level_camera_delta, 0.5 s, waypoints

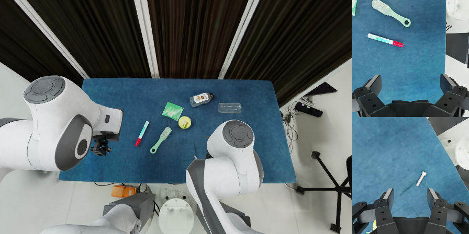R 147 700 107, 2 100 2, -56 3 -83, 50. L -232 592 145, 1 100 -3, -5 -3 -100, 85. Camera 894, 0 94 35, 100 0 0

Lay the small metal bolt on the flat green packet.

R460640494498552502501
